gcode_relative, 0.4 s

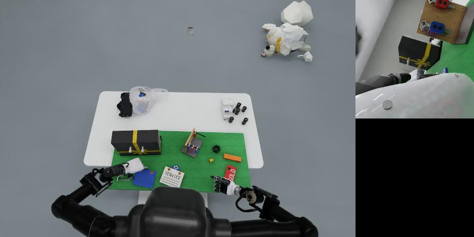R 271 -210 162, 63 77 8, 26 -11 -96, 12, tips -55 118 183, -63 158 202, -63 120 151, -83 124 141, -103 129 132. L 299 221 42, -28 -19 -94, 59 -81 -1, 87, tips 33 89 185, 34 207 192, 43 126 146, 64 131 139, 85 135 132. Camera 34 -18 1286, 47 1 -88, 4 -100 1

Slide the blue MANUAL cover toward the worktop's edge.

T1 G91 G1 X0.0 Y0.0 Z0.0 A0.0 B0.0 C0.0 S12.1
T2 G91 G1 X-21.0 Y-0.2 Z-1.2 A0.0 B0.1 C-0.1 S84.2
